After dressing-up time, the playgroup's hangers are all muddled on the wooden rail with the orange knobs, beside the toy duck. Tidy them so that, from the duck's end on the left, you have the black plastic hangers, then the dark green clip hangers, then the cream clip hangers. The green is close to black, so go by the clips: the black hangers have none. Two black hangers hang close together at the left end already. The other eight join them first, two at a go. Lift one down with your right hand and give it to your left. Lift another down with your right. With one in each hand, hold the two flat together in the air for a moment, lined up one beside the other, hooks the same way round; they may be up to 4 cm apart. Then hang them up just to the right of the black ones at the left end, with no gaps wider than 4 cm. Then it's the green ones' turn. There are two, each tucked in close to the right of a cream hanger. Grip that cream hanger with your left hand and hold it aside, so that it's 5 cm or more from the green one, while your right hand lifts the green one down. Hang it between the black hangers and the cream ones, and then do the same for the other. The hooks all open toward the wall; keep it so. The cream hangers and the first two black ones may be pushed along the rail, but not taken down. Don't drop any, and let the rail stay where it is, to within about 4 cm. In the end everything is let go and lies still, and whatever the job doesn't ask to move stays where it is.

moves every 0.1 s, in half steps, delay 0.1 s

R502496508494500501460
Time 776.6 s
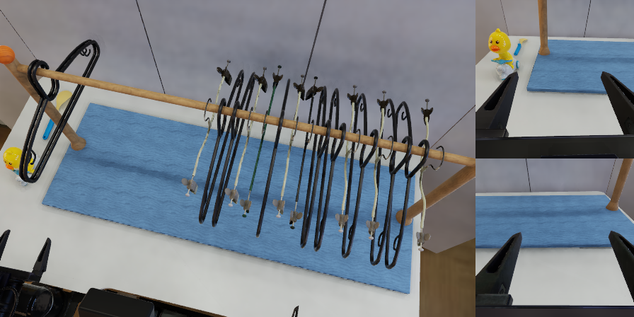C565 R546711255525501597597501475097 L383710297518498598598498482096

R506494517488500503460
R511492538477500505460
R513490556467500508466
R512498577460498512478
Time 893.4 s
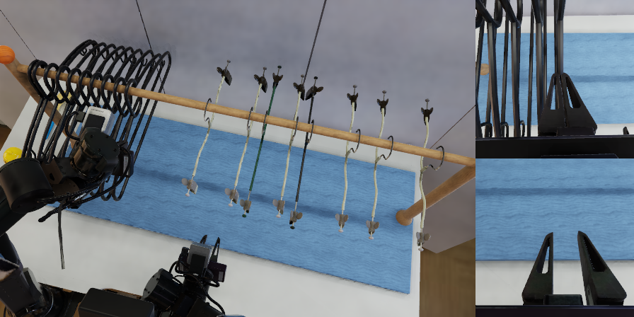C565 R487721298522540589597501476028 L443671337518565574597500477004

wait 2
R514488497502500500507 L502500500500500500514
R527476492504500499507 L502500500500500500514
R555452481508500500500 L500482490513500495510
R576434472510500498500 L495460477528500489500
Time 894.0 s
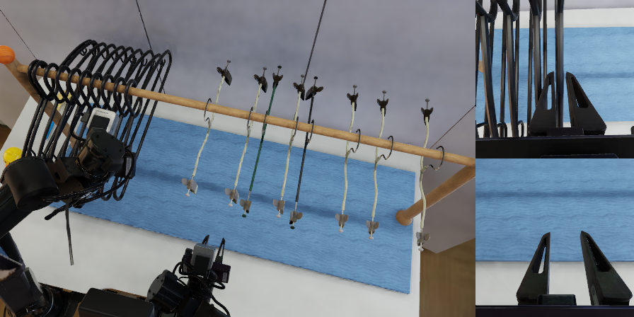C565 R490718297521539590597500477034 L443674337516567573597502477015

R591420468514502499500 L495448454536508487500
R597416467515502501500 L498444441540514488500
R595420465515502501500 L516454426544528496500
R591422466515502501500 L531466415546540504500
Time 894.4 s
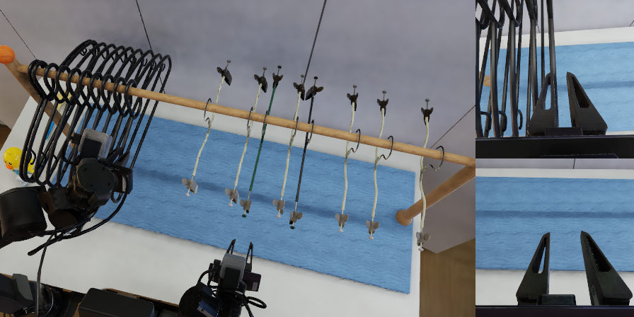C565 R507703291521531593597499478034 L445668329522548585596507471016

R568444476510502500500 L526478428541544509500
R549462482506502501500 L515484451538546512500
R523486493 L506486466538544512500
R509496496 L504488466538542512500
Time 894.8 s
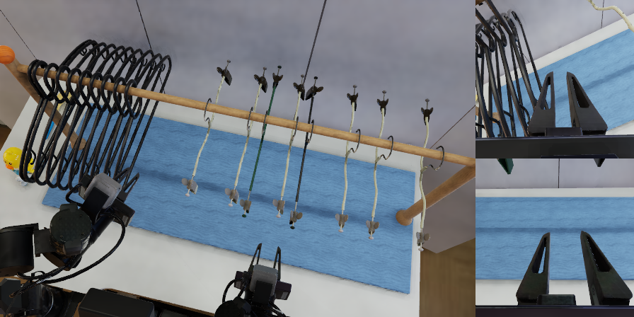C565 R519693287522524594597501477034 L451667318545528585579530447016

L506490464538542514500
L506488466538544514500
L507488470536544514500
L506488474538540514500
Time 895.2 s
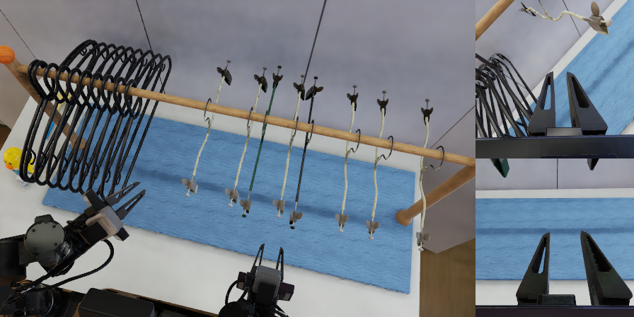C565 R520692286523524594597501477034 L455669310569517570551557435016

L511488475540540513519
L517490477540540513519
L532490480545532510510
L547490481553528506500
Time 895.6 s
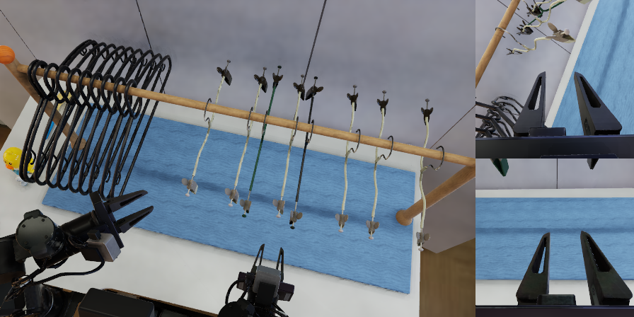C565 R520692286523524594597500477034 L459670304586511550523579444034

L563500479553530506500
L568506482551528509500
L569504486553528508500
L571502486553530508500
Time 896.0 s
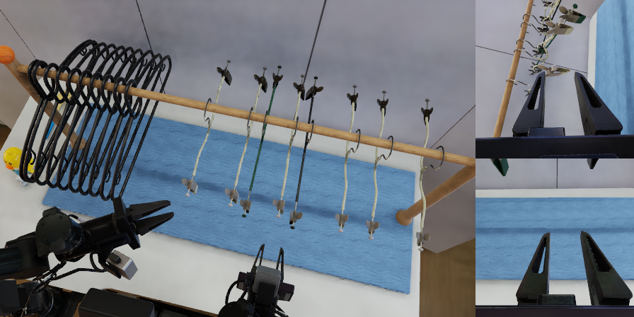C565 R520692286523524594597500477034 L471671300595503532506597475035

L578496500538510505500
L587492510525492500500
L577490505514488497500
L561492504505488497500
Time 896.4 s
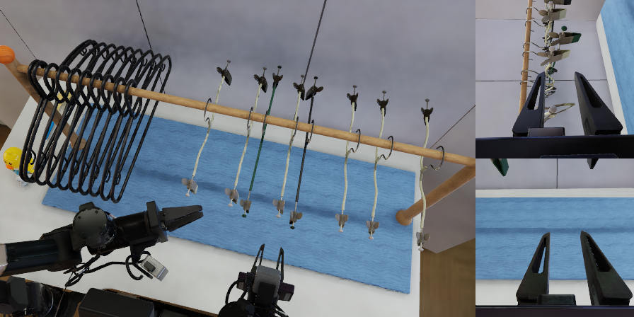C565 R520692286523524594597500477034 L486673300596502528498600498035

L533486502503492495500
L514482497
L501480498
L500476498
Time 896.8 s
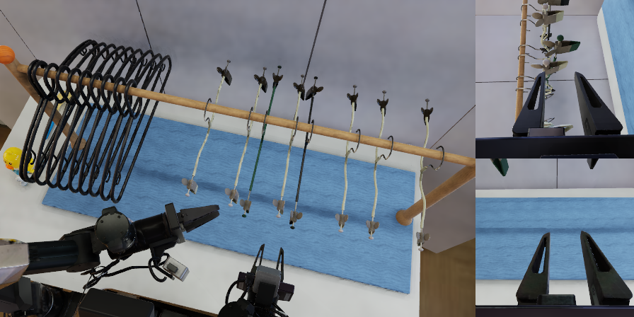C565 R520692286523524594597500477034 L492674301595503532498600499035

L498476499
L498478499
L498484499
L498488499
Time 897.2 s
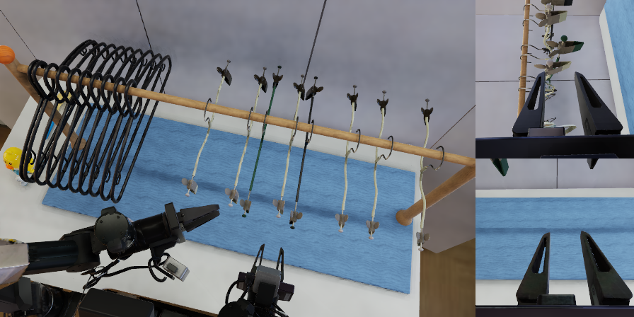C565 R520692286523524594597500477034 L492673301595501532499600499035

L498492499
L500494500
hold
hold
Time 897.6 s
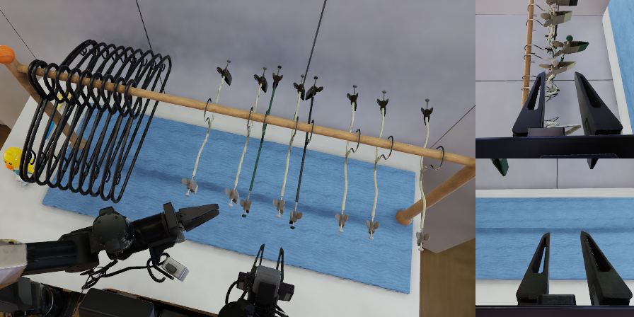C565 R520692286523524594597500477034 L492672301595500532500600500035

hold
hold
L513502501499502502500
L525500502
L537502510
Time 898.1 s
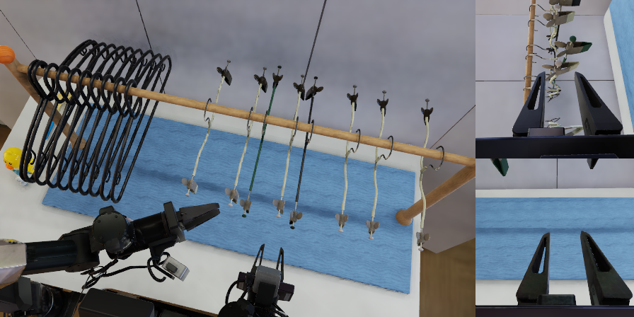C565 R520692286523524594597500477034 L493670301595499532501600500035

L542506513
L535510517
L527508520
L514508515
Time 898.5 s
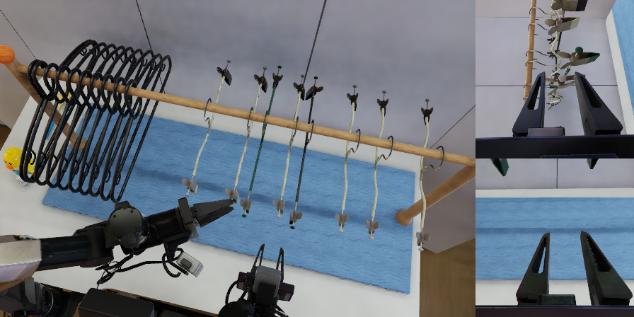C565 R520692286523524594597500477034 L499670303595499531501600500035

L506508509
L503506503499500502465
L500504502499500502465
L500504502500500502480
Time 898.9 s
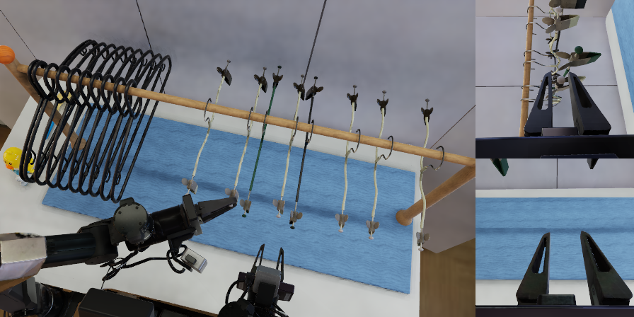C565 R520692286523524594597500477034 L500671304595500532500600500014

L500504502500500502493
L500504502500500502493
L500502502500500500493
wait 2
L491502504
L479502507
R485488506504500499500 L460502512
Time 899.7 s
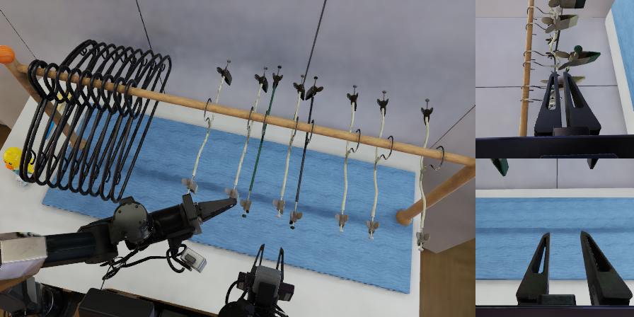C565 R520692286523524594597500477034 L500671304595500531500600500008

R470474511506500501500 L447502512498496500493
R441452518512500499500 L444500513
R422436525516500498500 L445498511500496500493
R427446521512498497500 L453496509
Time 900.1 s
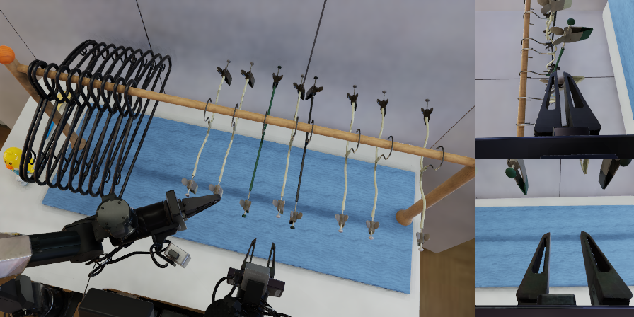C565 R513686289524519595597501475034 L491672307594501533499600500008

R444460517510498498500 L464496506
R471478509 L480494503
R488492503 L490496500
L495496497
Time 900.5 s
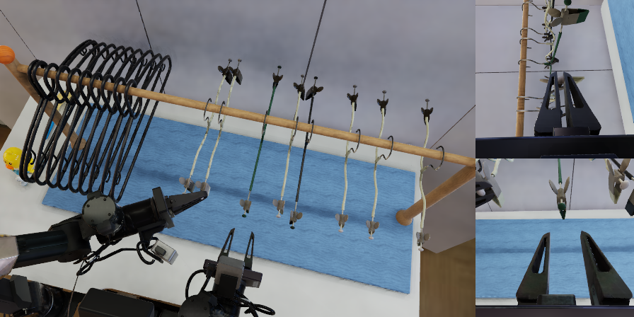C565 R505680291523513596597501476034 L486672308594502534498600500008

L497496497
L498496499
L498496499
L498496499
L500496498
hold
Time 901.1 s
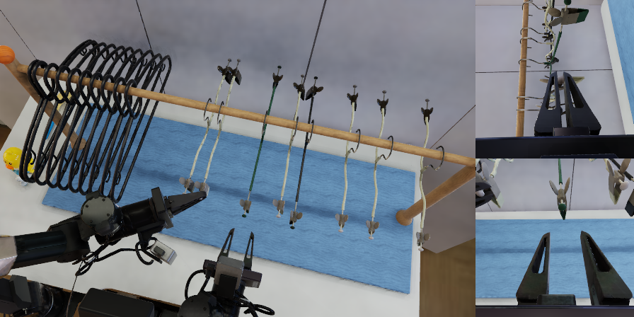C565 R504680291523513596597501476034 L485672308594502534498600500008

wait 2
R503496514496500501500
R506492527494502501500
R512486544492504502500
R513486556490504502500
R514486552490504502500
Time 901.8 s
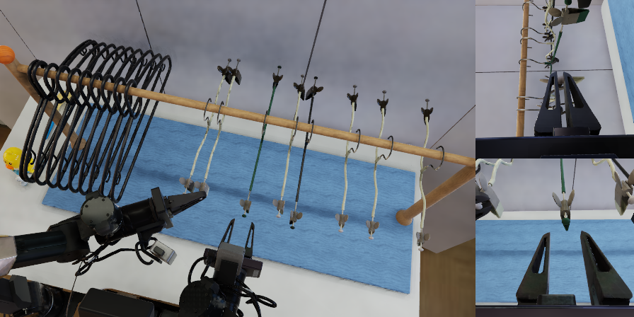C565 R505677299523518596597501476034 L485672308594502534498600500008

R514488542492504502500
R509492522496502501466
R506498507498500500466
R502502501498500500481
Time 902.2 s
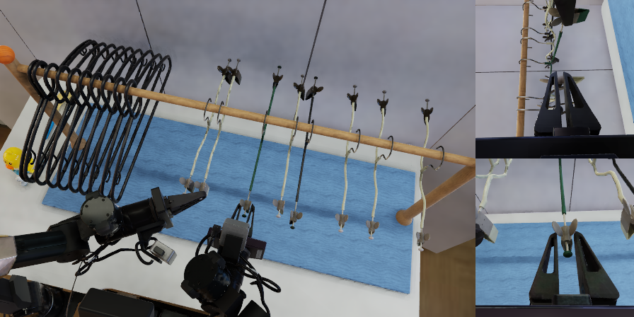C565 R507675304525521595597501475016 L485672308594502534498600500008

R502502501498500500489
R502502501500500500489
R502502501500500500489
hold
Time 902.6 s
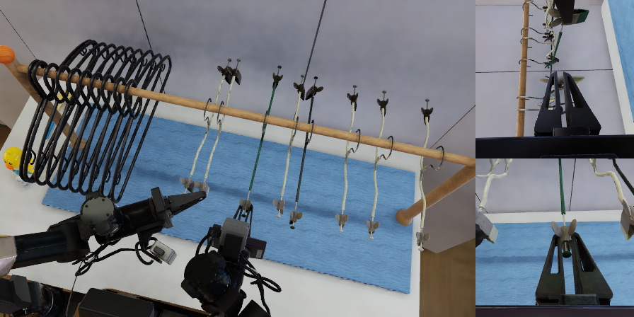C565 R507675304525521595597501475013 L485672308594502534498600500008

hold
R502492500504500499490
R502484500508500498490
R499478494512500497490
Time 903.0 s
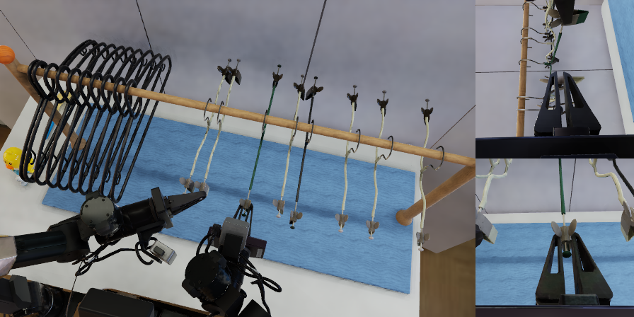C565 R506675304524520595597500475013 L485672308594502534498600500008

R497474488516500498490
R494482473515500501490
R489492462510500500490
R488508460508498498490
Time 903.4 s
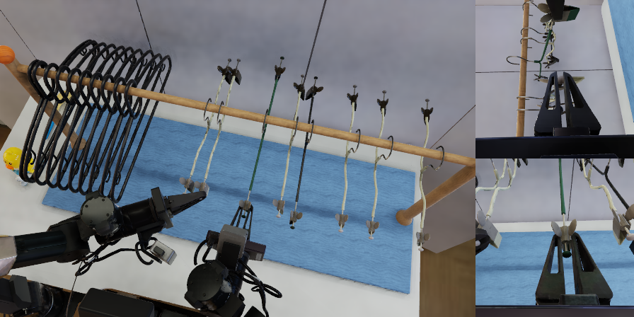C565 R506672301526512596597500474013 L485672308594502534498600500008

R487518464508498500490
R495550477
R498576490498498500490
R502592501492500500490
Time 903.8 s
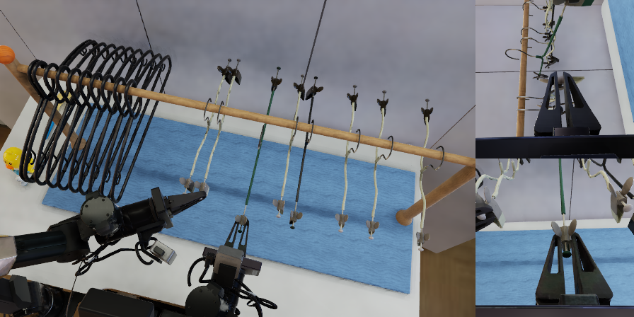C565 R505678296525508596597502475013 L485672308594502534498600500008

R500592510488500501490
R502586518486500501490
R507580521484500502490
R506560517488500503490
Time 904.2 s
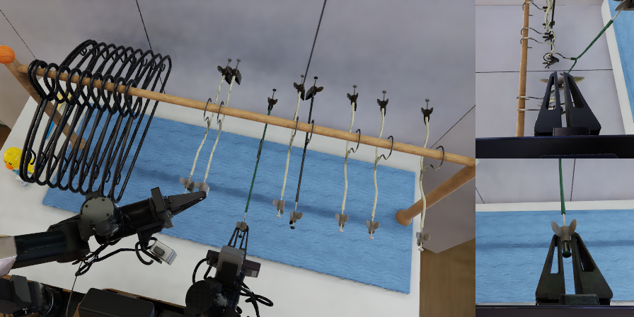C565 R505695298524517596597501475013 L485672308594502534498600500008

R507542511492502502490
R503518505
R500504502
hold
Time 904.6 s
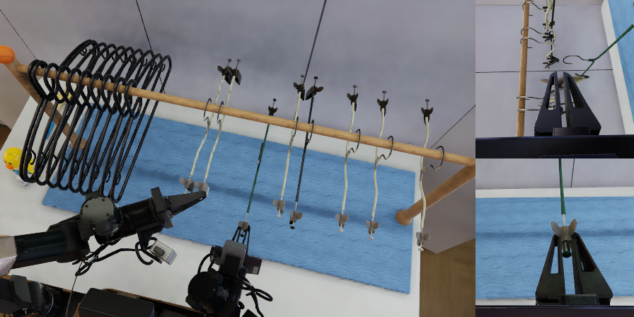C565 R506703300525522594597500475013 L485672308594502534498600500008

hold
L500500500500500500515
L500500500500500500515
L500500500500500500511
hold
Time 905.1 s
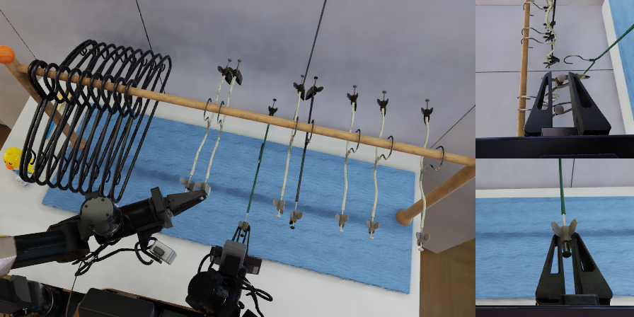C565 R506703300525522594597500475013 L485672308594501534499600500021

hold
hold
hold
L488502493
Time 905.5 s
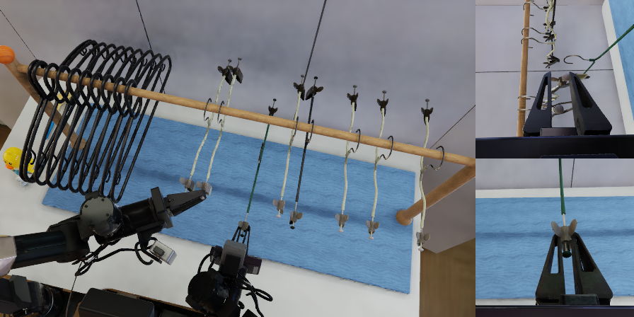C565 R506703300525522594597500475013 L485672308594501534499600500022

L474502484
L450500481
L436496482
R482500504 L411490488
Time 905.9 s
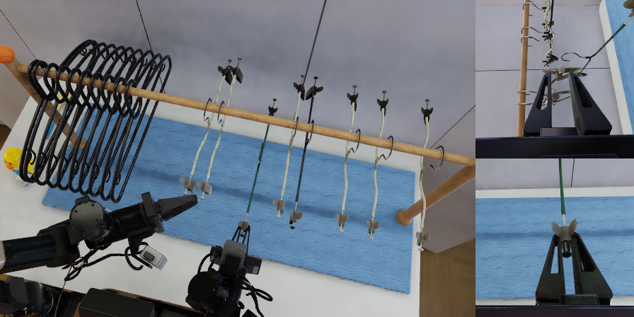C565 R506703300525522594597500475013 L480673306594502533498600499022

R465500508500498500490 L393488492
R426500519501496498490 L375486503500500498500
R401500525 L368486508501502498500
R378504533504496499490 L364488517501502498500
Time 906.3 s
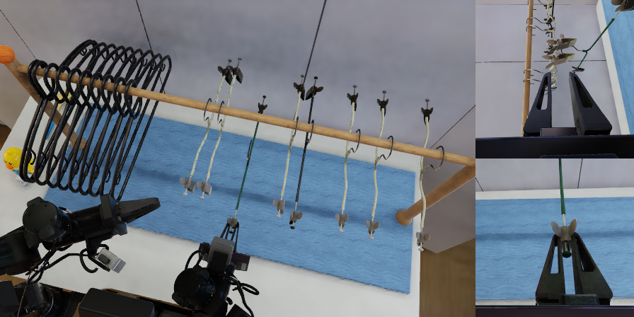C565 R497702303524521595597502475013 L460671304595502530499600499022

R371508536505498497490 L365490519501502498500
R369510539505498497490 L370492522501500498500
R369512539505498497490 L378494524501498498500
R371506536508500498490 L409498523
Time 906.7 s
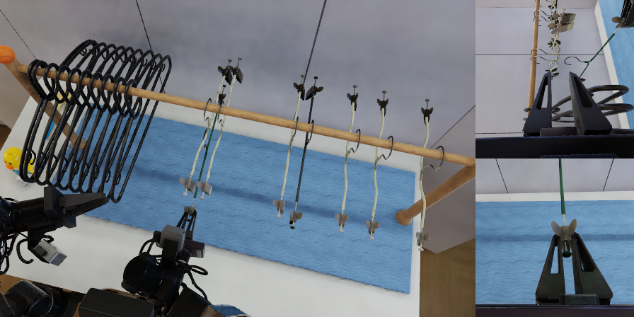C565 R473704310523518596597502476013 L435669306597500523500600500022

R371502536508500498490 L435502521500492500500
R410476519515500494490 L469504509
R453448503523500493490 L487504507
R486428491527500500490 L499504502
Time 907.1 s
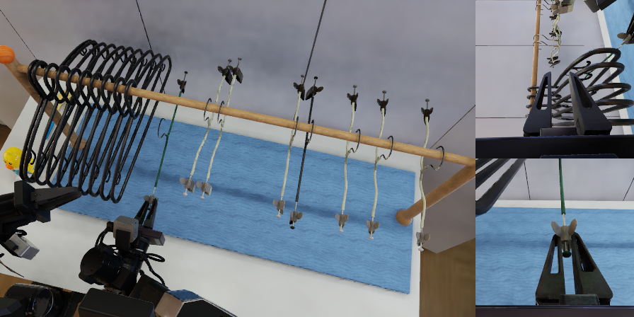C565 R452700316523506597597498477013 L425669308597499525501600500022

R495426489525500500490
R499422488515500501490
R497418488
R500420500
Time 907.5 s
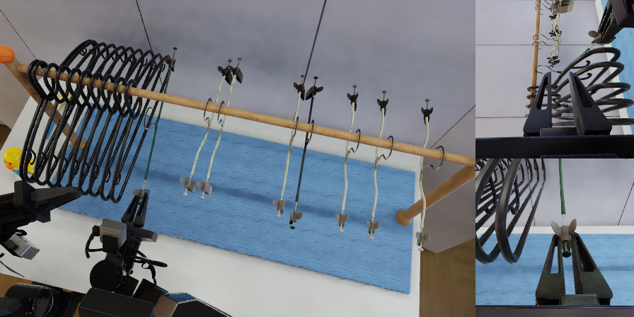C565 R451687314523495597597500477013 L425669308597499525501600500022

R506424509499500504490
R508462525494500501490
R511486538494502499490
R511502530490502500490
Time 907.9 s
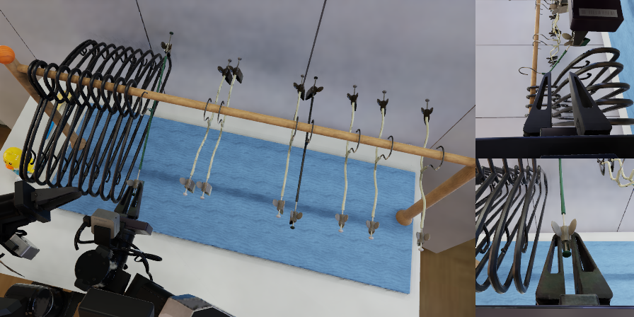C565 R451677317523498597597501477013 L425669308597499525501600500022

R508508519486500503490
R502512508485500499490
R501510504488500501490
R501504504492500500490
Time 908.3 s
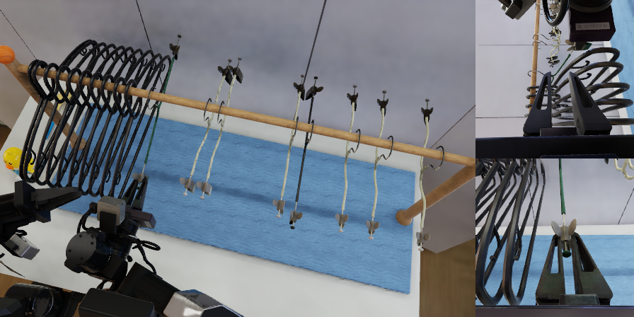C565 R452679320523507597597502477013 L425669308597499525501600500022

R501502504
hold
hold
hold
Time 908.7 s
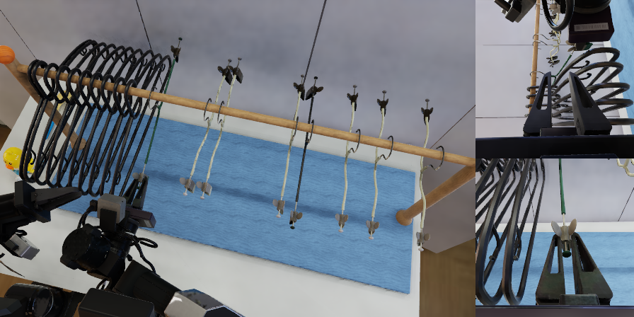C565 R452679320523509597597501477013 L425669308597499525501600500022

hold
hold
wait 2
R502500500500500500515
R500500500500500500515
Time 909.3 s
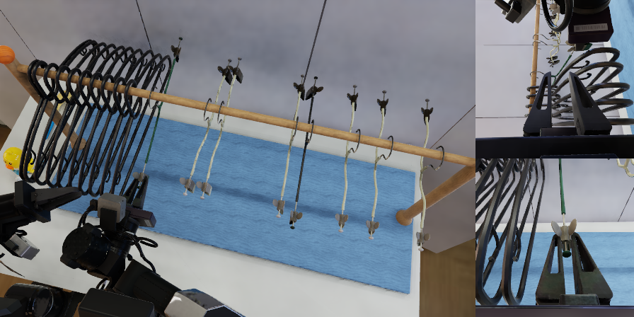C565 R452679320523509597597501477014 L425669308597499525501600500022

R500502500500500500511
hold
hold
hold
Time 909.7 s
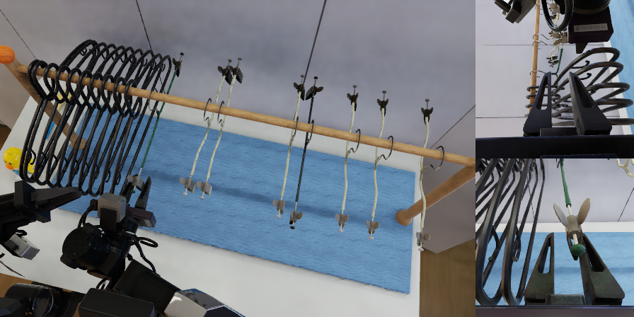C565 R453679320523509597597501477026 L425669308597499525501600500022

R499516496
R498534492
R499556488
R499566486
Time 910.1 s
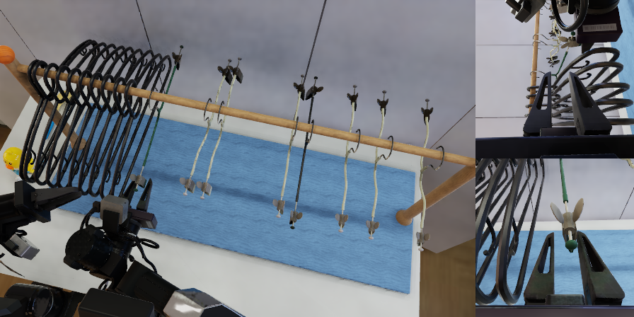C565 R453683320523509597597502477026 L425669308597499525501600500022

R527560477 L516500496500500500513
R558550474 L533500492500502500513
R591528460496500499500 L569502480500506500507
R609510450492500500500 L594502474500506500500
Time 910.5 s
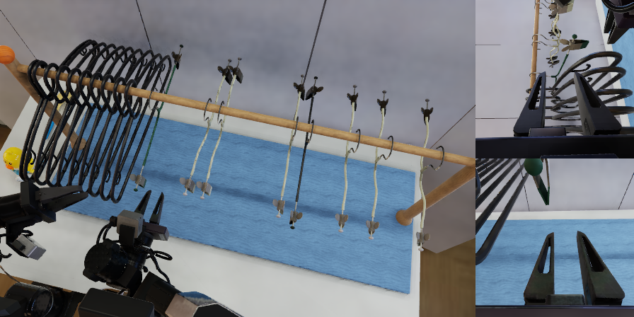C565 R462695315523510597597501477026 L430669309596500528500600500034

R615498440488500503500 L615502465500512500500
R614496434484500502500 L625502463498512500500
R612494435484500500500 L629502464498512500500
R615492438484500500500 L631504463498512500500
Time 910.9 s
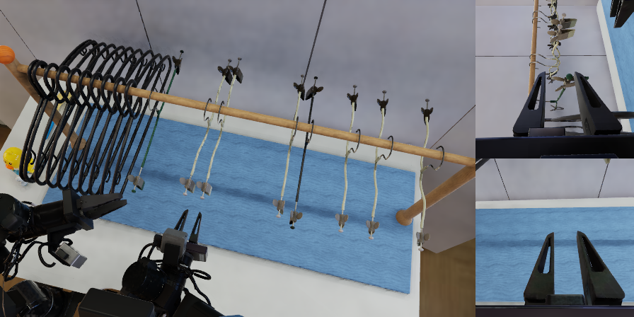C565 R481695304523518596597502477026 L449670304597500526500600500034

R618494444490500500508 L632506467498510500500
R620492449496502499508 L632508467498508500500
R622496453498502499505 L632510469498508500500
R623496457 L632510469499508502500
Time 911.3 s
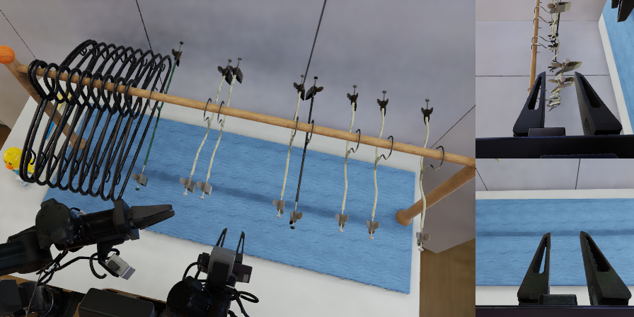C565 R506694293523525594597500477034 L476670298598499522500600500034

R626496458 L633510471499506502500
R626496458 L633510471498506500500
R620496460 L626514485499496502500
R614496461 L621516498499484502500
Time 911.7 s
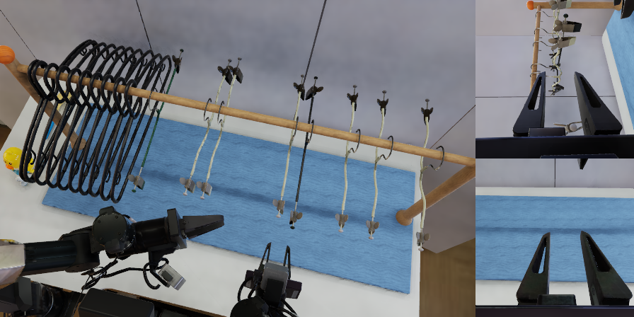C565 R526693286521526594598499478034 L497669294598499521501600500034

R587496469505504503500 L591512501499484502500
R567496478504508501500 L566512501498488500500
R535500490 L533506500500494500500
R517502494 L516502496
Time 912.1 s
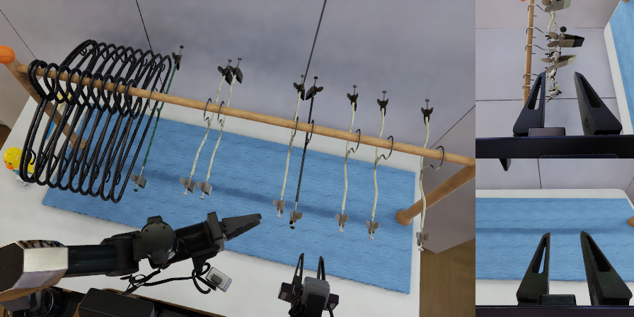C565 R541692281522524594597501477034 L512671296595500531500600500034

L503500497
L501496498
L501496498
L501496498
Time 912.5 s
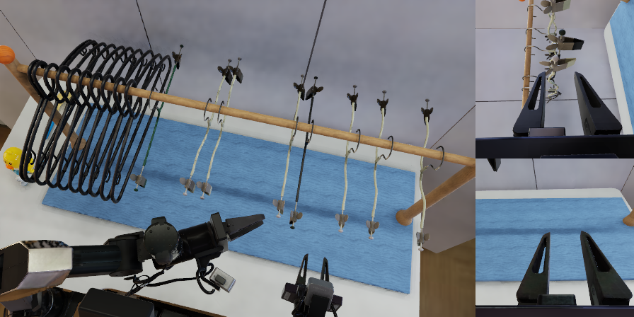C565 R542692281523524594597501476034 L513672296595500531500600500034

L501498498
hold
hold
hold
hold
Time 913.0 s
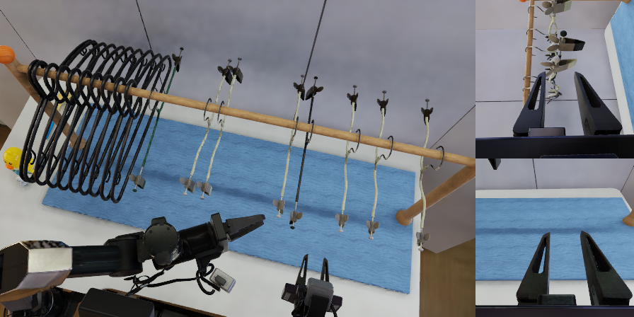C565 R542693281523524594597500476034 L513671295595500531500600500034

hold
hold
L515498501
L529498501
